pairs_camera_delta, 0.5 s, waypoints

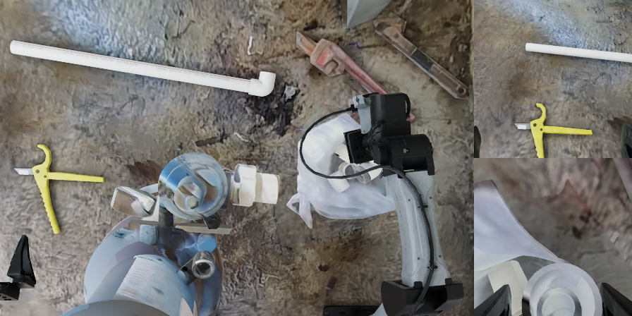R 284 -41 986, 4 -13 99, 97 -24 -7, 62. L -413 145 757, 0 -89 46, 100 1 1, 98. Camera 1060, 4 10 -99

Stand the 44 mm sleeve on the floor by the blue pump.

R: position x=+2 y=+2 z=+3 rotation rx=+0.5 ry=-0.1 rz=+0.0 grip=-1 | L: position x=+0 y=+0 z=+0
